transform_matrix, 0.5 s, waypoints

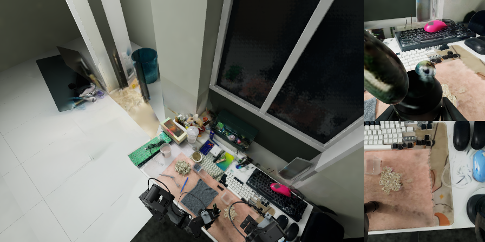R 273 -270 316, 48 0 -88, 1 -100 1, 98. L 230 -89 129, 93 -32 -16, -32 -95 2, 35. Camera -39 -81 1301, 41 42 -81, 71 -70 0
right matrix: 0.876 0.014 0.482 0.273 0.016 -1.000 0.000 -0.270 0.481 0.008 -0.876 0.316; gripper: 0.098
left matrix: 0.163 -0.316 0.934 0.230 -0.032 -0.948 -0.316 -0.089 0.986 0.021 -0.165 0.129; gripper: 0.035

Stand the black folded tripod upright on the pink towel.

right matrix: 0.876 0.014 0.482 0.273 0.016 -1.000 0.000 -0.270 0.482 0.008 -0.876 0.317
left matrix: 0.164 -0.315 0.935 0.229 -0.054 -0.949 -0.311 -0.085 0.985 0.001 -0.173 0.127; gripper: 0.000
